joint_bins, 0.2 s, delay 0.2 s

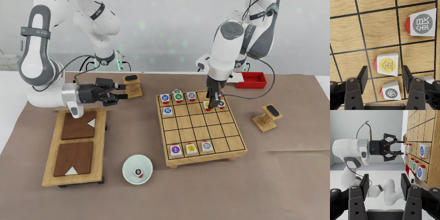R joints -14 11 6 -122 81 82 -43, 516 -198 251, -8 100 0, 0 0 -100, 53. L joints -48 0 16 -116 0 116 60, 490 149 164, 0 -1 -100, -100 -1 0, 55. Camera 1052 -54 873, -59 1 -81, 0 100 2

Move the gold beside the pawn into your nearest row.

128 128 128 128 128 128 128 152 128 130 128 124 127 134 129 163
